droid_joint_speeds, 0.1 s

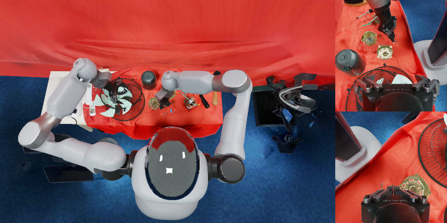R joints -153 -82 88 85 33 -10 -54, 372 71 54, -22 20 -96, 66 75 0, 2. L joints 12 -12 25 -102 -21 19 84, 389 271 208, -4 -47 -88, -100 9 0, 100. Camera -33 10 1287, 30 1 -95, 5 -100 0

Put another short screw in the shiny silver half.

[0.01, 0.00, 0.00, 0.00, 0.00, 0.01, -0.01, 1.00, 0.00, 0.00, 0.00, 0.00, 0.00, 0.00, 0.00, 0.02]
